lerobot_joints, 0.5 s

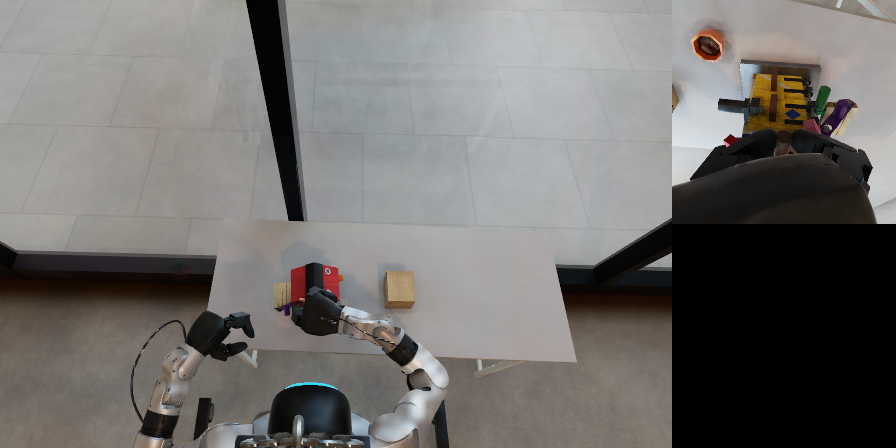R joints -43 -39 38 -14 -68 -32 11, 287 6 160, 46 8 -89, -15 99 1, 13, tips -19 79 127, -19 96 121, -51 43 53. L joints 19 56 16 -31 -6 -8 -20, 204 152 207, -7 -72 -70, 80 -46 39, 17, tips 19 69 125, 14 87 123, 47 33 51. Camera 31 -30 1110, 45 -1 -89, 0 -100 2
{"right_j1.pos": -42.6, "right_j2.pos": -39.1, "right_j3.pos": 38.0, "right_j4.pos": -14.4, "right_j5.pos": -67.7, "right_j6.pos": -32.1, "right_j7.pos": 11.3, "right_grip.pos": 13, "right_thumb_x.pos": -19.4, "right_thumb_y.pos": 78.5, "right_thumb_z.pos": 126.6, "right_index_x.pos": -18.9, "right_index_y.pos": 96.5, "right_index_z.pos": 121.1, "right_middle_x.pos": -50.7, "right_middle_y.pos": 42.7, "right_middle_z.pos": 53.3, "left_j1.pos": 18.8, "left_j2.pos": 56.2, "left_j3.pos": 16.1, "left_j4.pos": -31.4, "left_j5.pos": -6.4, "left_j6.pos": -8.1, "left_j7.pos": -19.8, "left_grip.pos": 17, "left_thumb_x.pos": 19.1, "left_thumb_y.pos": 69.2, "left_thumb_z.pos": 124.7, "left_index_x.pos": 14.0, "left_index_y.pos": 87.3, "left_index_z.pos": 122.6, "left_middle_x.pos": 47.2, "left_middle_y.pos": 33.2, "left_middle_z.pos": 50.8}

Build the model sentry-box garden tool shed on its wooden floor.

{"right_j1.pos": -29.0, "right_j2.pos": -38.7, "right_j3.pos": 32.5, "right_j4.pos": -8.5, "right_j5.pos": -72.1, "right_j6.pos": -26.7, "right_j7.pos": -18.5, "right_grip.pos": 0, "right_thumb_x.pos": -19.5, "right_thumb_y.pos": 78.6, "right_thumb_z.pos": 126.6, "right_index_x.pos": -19.2, "right_index_y.pos": 97.1, "right_index_z.pos": 121.4, "right_middle_x.pos": -50.7, "right_middle_y.pos": 42.7, "right_middle_z.pos": 53.2, "left_j1.pos": 18.8, "left_j2.pos": 56.2, "left_j3.pos": 16.1, "left_j4.pos": -31.4, "left_j5.pos": -6.4, "left_j6.pos": -8.1, "left_j7.pos": -19.8, "left_grip.pos": 23, "left_thumb_x.pos": 19.0, "left_thumb_y.pos": 69.9, "left_thumb_z.pos": 124.5, "left_index_x.pos": 13.8, "left_index_y.pos": 86.7, "left_index_z.pos": 122.4, "left_middle_x.pos": 47.2, "left_middle_y.pos": 33.2, "left_middle_z.pos": 50.7}
